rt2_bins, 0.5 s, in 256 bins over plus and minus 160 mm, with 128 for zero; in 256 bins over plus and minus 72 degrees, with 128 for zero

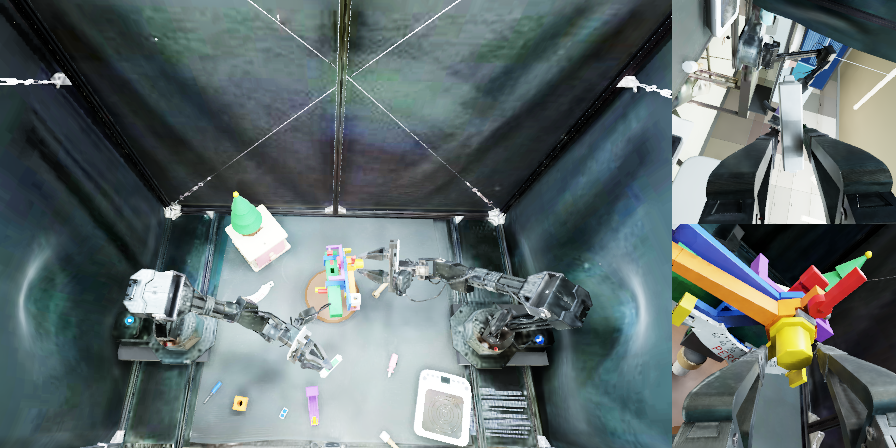R 156 -71 226, 9 98 -16, 71 5 70, 36. L -121 19 193, -50 -87 -7, 25 -22 94, 15. Camera -217 19 1256, 44 -1 -90, 1 -100 2

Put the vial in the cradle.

0 128 128 128 128 128 128 162 128 128 128 128 128 128 255
